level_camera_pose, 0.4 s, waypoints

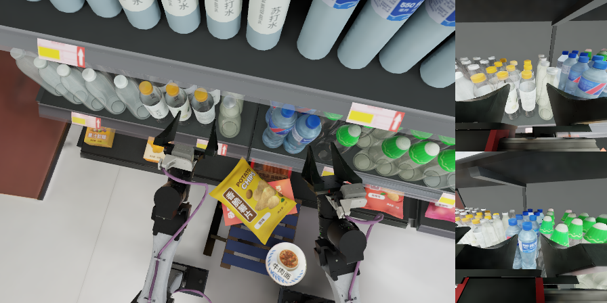R 219 690 171, -11 -38 92, 99 0 12, 51. L -75 718 253, 23 -35 91, 97 0 -24, 87. Camera 1262, 0 97 23, 100 0 0
R555673293489462592599500512051 L481680313523465591597500476087

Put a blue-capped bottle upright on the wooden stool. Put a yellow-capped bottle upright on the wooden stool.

R551672311488462592599499513050 L485679331522465591597500476054
